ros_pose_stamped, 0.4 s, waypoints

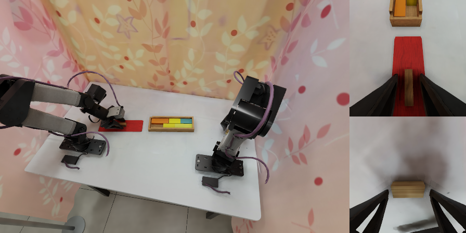R 175 -380 22, -1 1 -100, -52 -85 0, 80. L 146 179 22, 9 -64 -77, -99 -15 1, 42. Camera -277 -162 707, 60 9 -80, 15 -99 0
right_pose: {position: {x: 0.1747, y: -0.3799, z: 0.0224}, orientation: {x: -0.963, y: 0.271, z: 0.007, w: 0.002}}
right_gripper: {position: 0.0796}
left_pose: {position: {x: 0.1463, y: 0.1792, z: 0.0223}, orientation: {x: 0.714, y: -0.612, z: 0.257, w: 0.225}}
left_gripper: {position: 0.0417}

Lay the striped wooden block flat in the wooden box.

right_pose: {position: {x: 0.1752, y: -0.3798, z: 0.0220}, orientation: {x: -0.963, y: 0.270, z: 0.006, w: 0.002}}
right_gripper: {position: 0.0481}
left_pose: {position: {x: 0.1465, y: 0.1792, z: 0.0223}, orientation: {x: 0.714, y: -0.612, z: 0.257, w: 0.225}}
left_gripper: {position: 0.0426}
